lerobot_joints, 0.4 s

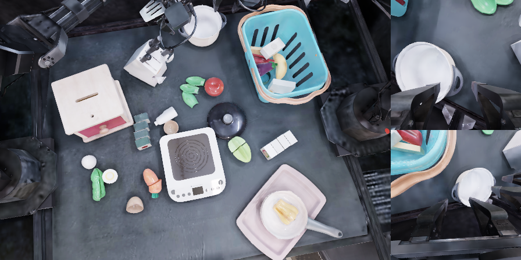R joints -59 28 -10 19 72 -155, 376 -158 86, -16 26 -95, 2 96 26, 49. L joints 42 50 -45 -17 76 114, 355 -21 71, -12 -30 -95, -35 90 -24, 49. Camera -124 20 702, 24 -5 -97, -17 -99 1
{"right_j1.pos": -59.2, "right_j2.pos": 28.4, "right_j3.pos": -9.9, "right_j4.pos": 19.5, "right_j5.pos": 71.7, "right_j6.pos": -154.7, "right_grip.pos": 82, "left_j1.pos": 41.8, "left_j2.pos": 50.4, "left_j3.pos": -44.9, "left_j4.pos": -17.2, "left_j5.pos": 75.9, "left_j6.pos": 114.2, "left_grip.pos": 83}

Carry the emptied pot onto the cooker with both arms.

{"right_j1.pos": -58.6, "right_j2.pos": 27.9, "right_j3.pos": -10.2, "right_j4.pos": 19.7, "right_j5.pos": 72.0, "right_j6.pos": -154.7, "right_grip.pos": 84, "left_j1.pos": 41.7, "left_j2.pos": 49.3, "left_j3.pos": -44.7, "left_j4.pos": -18.0, "left_j5.pos": 76.1, "left_j6.pos": 114.4, "left_grip.pos": 85}
